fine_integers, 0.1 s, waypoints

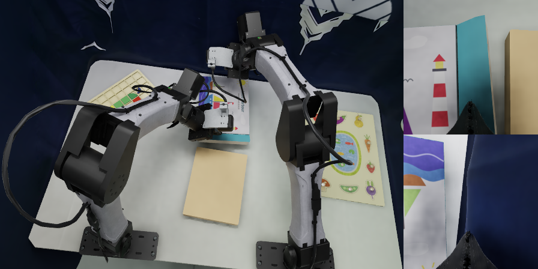R 552 -27 86, 41 32 -85, 89 3 45, 0. L 323 -8 65, 2 -64 -77, -100 3 -5, 0. Camera -13 22 793, 41 2 -91, 8 -100 1
55170,-2711,8642,19571,21856,8150,0,32310,-824,6466,17900,-18718,6957,0

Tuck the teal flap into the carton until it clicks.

55809,-3105,7697,19652,21641,7859,1,30736,-1988,7479,17087,-18254,6822,0
